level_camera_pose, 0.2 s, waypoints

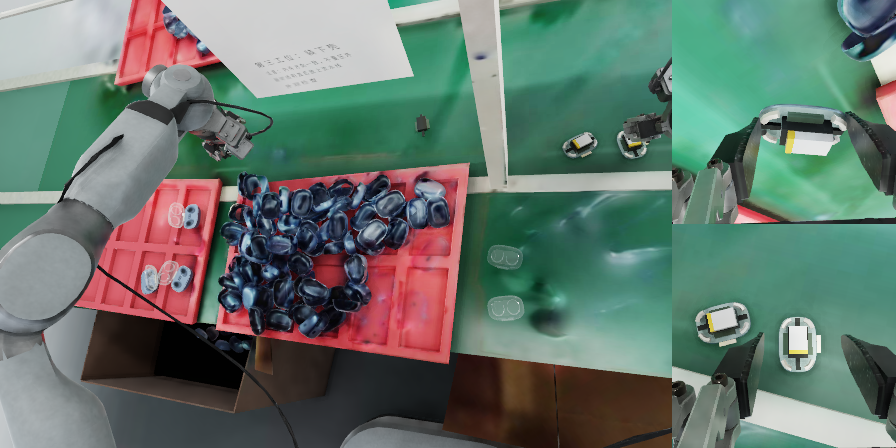R 241 771 367, -7 89 45, 99 0 14, 53. L -537 748 464, -33 91 26, -60 1 -80, 54. Camera 861, -35 89 29, 93 36 0
R560693342493589545599500514053 L366687366467591526440501420054

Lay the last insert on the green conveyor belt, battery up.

L365693373465589530442504419042
